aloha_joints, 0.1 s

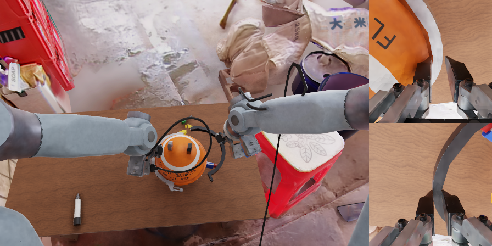R joints 65 70 -124 105 -24 21 -21, 489 -136 553, 24 8 -97, -30 95 0, 11. L joints 113 71 -57 -112 14 -13 28, 456 118 558, 25 -5 -97, 20 98 1, 16. Camera 103 31 1381, 50 -4 -87, -8 -100 0
[1.973, 1.239, -0.992, -1.952, 0.251, -0.234, 0.496, 0.16, 1.136, 1.224, -2.167, 1.838, -0.415, 0.365, -0.364, 0.11]

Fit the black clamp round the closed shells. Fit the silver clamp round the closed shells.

[1.943, 1.227, -0.995, -1.960, 0.229, -0.263, 0.497, 0.26, 1.127, 1.243, -2.153, 1.832, -0.404, 0.362, -0.371, 0.00]
